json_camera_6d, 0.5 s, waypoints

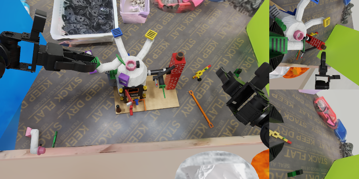R 353 -67 795, 2 -54 84, 87 42 25, 39. L -139 -86 663, 88 10 45, 31 60 -74, 36. Camera 873, 0 -42 -91
{"right": {"position": [0.353, -0.067, 0.795], "rotation": [0.487, -0.731, -0.478, 0.873, 0.417, 0.251], "gripper": 0.039}, "left": {"position": [-0.139, -0.086, 0.663], "rotation": [0.350, -0.792, -0.500, 0.308, 0.601, -0.737], "gripper": 0.036}}

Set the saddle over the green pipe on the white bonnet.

{"right": {"position": [0.405, -0.073, 0.833], "rotation": [0.388, -0.798, -0.461, 0.914, 0.397, 0.081], "gripper": 0.040}, "left": {"position": [-0.158, -0.090, 0.674], "rotation": [0.520, -0.689, -0.505, 0.294, 0.700, -0.651], "gripper": 0.000}}
